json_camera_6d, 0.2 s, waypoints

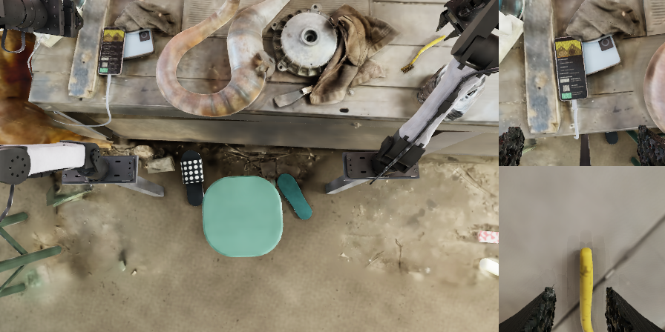R 577 -395 952, -7 21 97, 51 85 -14, 36. L -399 -312 683, 6 -30 95, 99 14 -1, 78. Camera 904, -1 -19 -98
{"right": {"position": [0.577, -0.395, 0.952], "rotation": [0.856, -0.488, 0.170, 0.512, 0.847, -0.143], "gripper": 0.036}, "left": {"position": [-0.399, -0.312, 0.683], "rotation": [0.130, -0.942, -0.309, 0.990, 0.141, -0.012], "gripper": 0.078}}

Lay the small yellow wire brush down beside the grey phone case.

{"right": {"position": [0.581, -0.391, 0.966], "rotation": [0.850, -0.502, 0.160, 0.525, 0.835, -0.165], "gripper": 0.036}, "left": {"position": [-0.399, -0.312, 0.683], "rotation": [0.130, -0.942, -0.309, 0.990, 0.141, -0.012], "gripper": 0.077}}
